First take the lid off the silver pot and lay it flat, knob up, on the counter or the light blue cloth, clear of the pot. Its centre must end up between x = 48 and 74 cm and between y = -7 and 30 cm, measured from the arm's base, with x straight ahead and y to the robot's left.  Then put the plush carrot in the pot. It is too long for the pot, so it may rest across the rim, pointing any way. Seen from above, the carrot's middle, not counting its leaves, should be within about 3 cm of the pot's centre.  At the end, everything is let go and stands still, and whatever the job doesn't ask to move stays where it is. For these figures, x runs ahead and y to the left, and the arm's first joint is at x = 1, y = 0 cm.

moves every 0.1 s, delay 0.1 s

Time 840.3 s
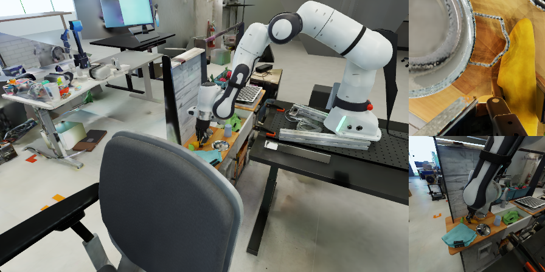C533 R494683505487599494535499406025e579534501

R501500502500500500475
R500500502500501500475
hold
hold
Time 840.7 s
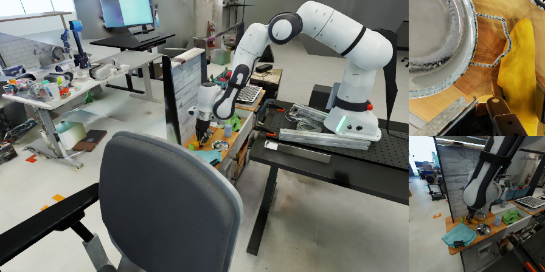C533 R494683505487599495535500406025e579534501

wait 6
R500497494
R500494490
R500481490
R500469491500500500490
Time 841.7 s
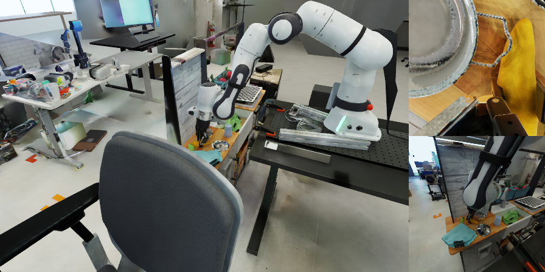C533 R494683505487599495535500406025e579534500

R503454501502499501490
R508443511504498501490
R516450532507497501490
R523461550509495501490
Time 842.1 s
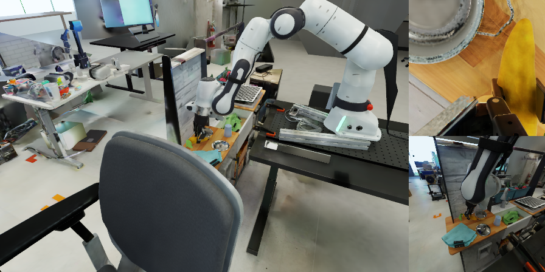C533 R491674506484599497536503407025e579529500

R526478557510494502490
R526491555510493502490
R523503540509492502490
R518510527508492502490
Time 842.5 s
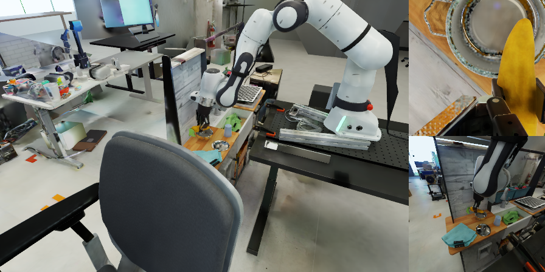C533 R495668524481598507537514408025e582523502

R511511511506493502490
R507511501504494501490
R504507496502495500490
R503503495502496500490
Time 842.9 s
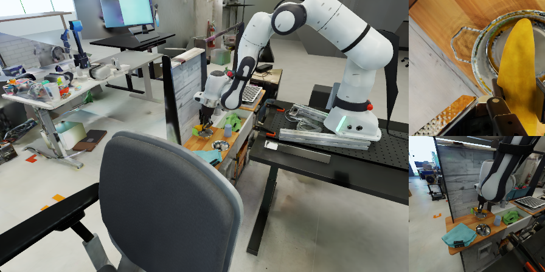C533 R498671529479597511540519411025e581524502

R502500497501497500490
R502499499501497499490
R503499499501497499490
R503499499501497499490
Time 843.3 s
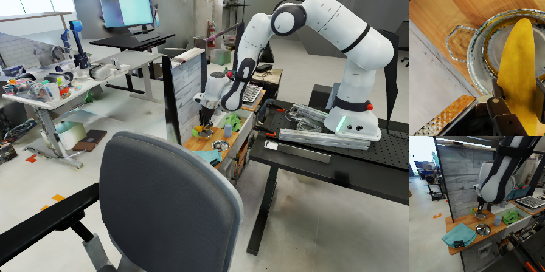C533 R497672529478597512541520411025e581525501

R503499499
R503499500
R503499499
R503499499
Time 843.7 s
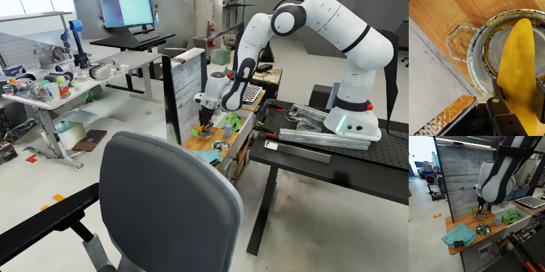C533 R498672529478597512543520412025e581525501

R502499499
R502498499
R501498500
R501498500
R501498500
R501498500
R501498500
R501498500
R501498500
hold
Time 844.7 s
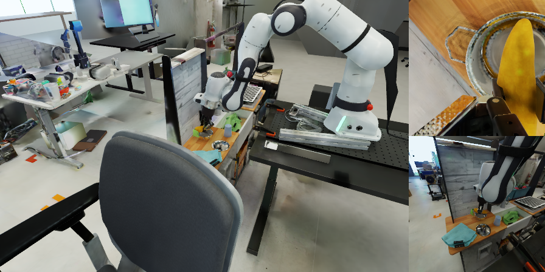C533 R498672528479597512544520412025e581525501

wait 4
R499503500
R499505500
R499507500
R499509500
R499509500500500500525
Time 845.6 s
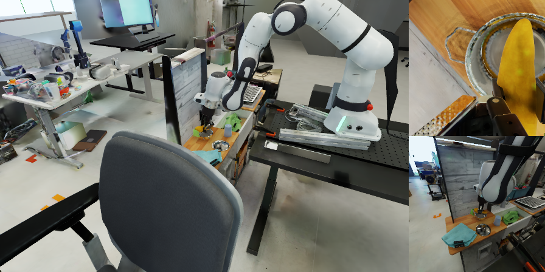C533 R499672528479597512544520412025e581524501

R499509500500500500525
R498508500500500500525
R497507501500500501518
R499500500500500501509
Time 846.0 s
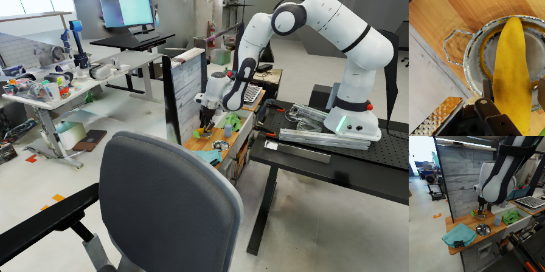C533 R499672528479597512544520412044e581524501

R499492499
R503478497
R507464495
R514453492
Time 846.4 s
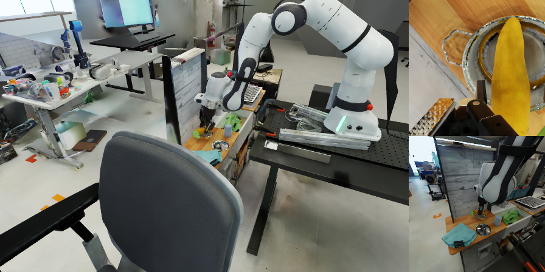C533 R499671528479597512544520412050e582523501

R520446489
R523450488
R523457488
R519471491
